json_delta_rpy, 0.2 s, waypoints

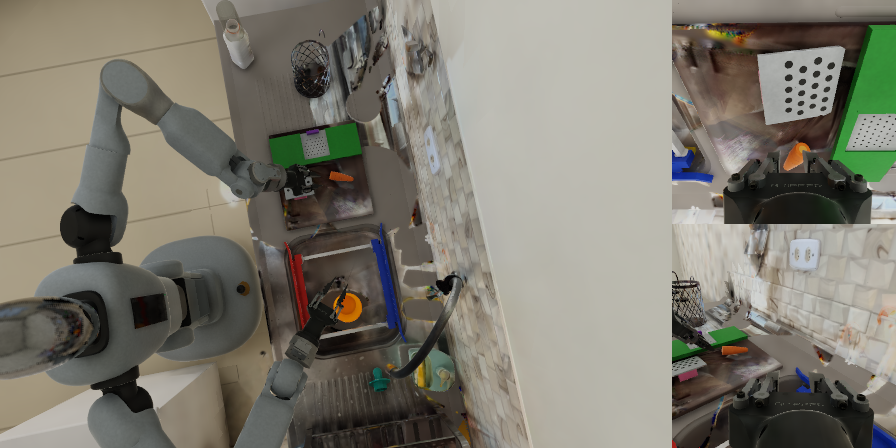R 554 -33 169, 63 69 -35, 75 -66 4, 35. L 550 283 62, 62 0 -79, 1 100 0, 28. Camera 537 16 1456, 3 9 -100, 98 -19 1

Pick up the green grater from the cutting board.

{"right": {"position": {"x": 7.8, "y": 23.3, "z": 20.4}, "rotation": {"roll": 2.0, "pitch": -5.7, "yaw": 6.9}, "grip": 0.36}, "left": {"position": {"x": -10.5, "y": 31.5, "z": -1.6}, "rotation": {"roll": -0.4, "pitch": -4.1, "yaw": 0.0}}}
